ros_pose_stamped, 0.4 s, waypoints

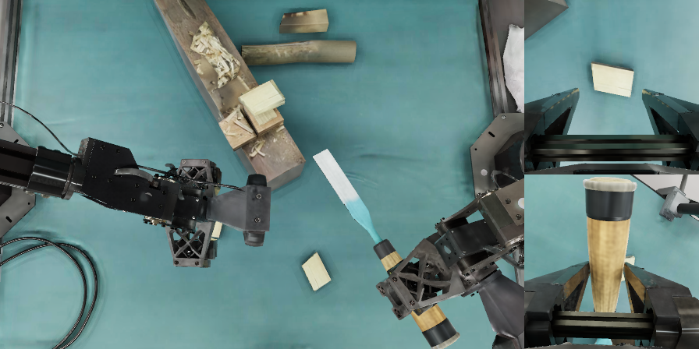R -180 -202 179, -35 12 -93, -43 86 27, 32. L -72 74 63, -1 -19 -98, -100 6 -1, 62. Camera -148 1 797, 19 -1 -98, -2 -100 1
right_pose: {position: {x: -0.1804, y: -0.2017, z: 0.1789}, orientation: {x: 0.242, y: -0.952, z: -0.105, w: 0.155}}
right_gripper: {position: 0.0318}
left_pose: {position: {x: -0.0716, y: 0.0743, z: 0.0631}, orientation: {x: 0.682, y: -0.725, z: 0.067, w: 0.068}}
left_gripper: {position: 0.0615}

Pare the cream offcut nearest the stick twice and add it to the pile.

right_pose: {position: {x: -0.1802, y: -0.2015, z: 0.1789}, orientation: {x: 0.241, y: -0.952, z: -0.106, w: 0.155}}
right_gripper: {position: 0.0000}
left_pose: {position: {x: -0.0732, y: 0.0758, z: 0.0154}, orientation: {x: 0.681, y: -0.727, z: 0.065, w: 0.059}}
left_gripper: {position: 0.0624}
